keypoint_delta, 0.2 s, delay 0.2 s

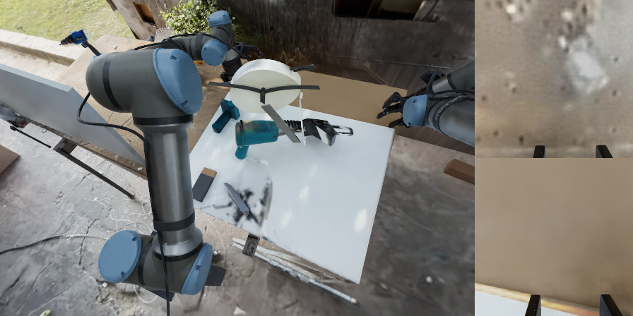R 395 725 518, -47 86 20, 73 50 -47, 50. L -120 737 765, 9 99 -8, 92 -12 -37, 42. Camera 759, -16 85 49, 98 18 0

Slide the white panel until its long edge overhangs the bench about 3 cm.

R499499495497499503504503498 L501499498496501501504500498
